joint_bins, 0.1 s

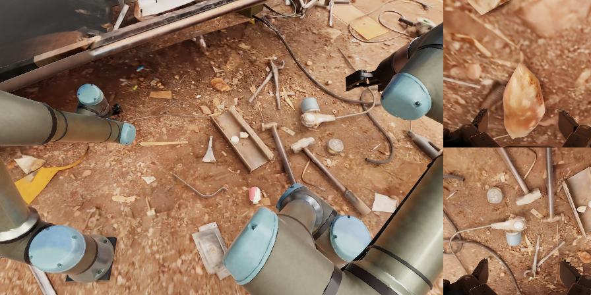R joints 45 -127 112 -95 -71 -40, 369 -460 426, 46 0 -89, 2 100 1, 88. L joints 74 -66 124 -166 -72 -43, 592 457 30, 36 22 -90, -51 86 1, 87. Camera -126 -39 936, 52 -2 -86, -3 -100 0

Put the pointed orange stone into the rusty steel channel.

128 128 128 128 128 128 255 128 129 128 126 128 128 255
